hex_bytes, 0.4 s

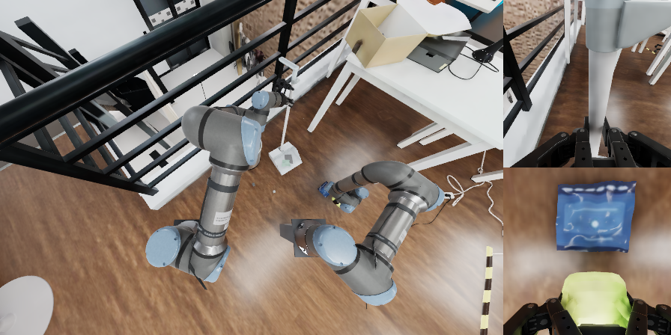R 718 1274 166, 0 100 0, 81 0 59, 71. L 230 708 676, 64 56 53, 70 -14 -70, 21. Camera 1322, 0 94 33, 100 0 0

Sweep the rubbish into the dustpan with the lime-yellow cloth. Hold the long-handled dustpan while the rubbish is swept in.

8667FD90C7FF8007F84DB800800800800800800FED
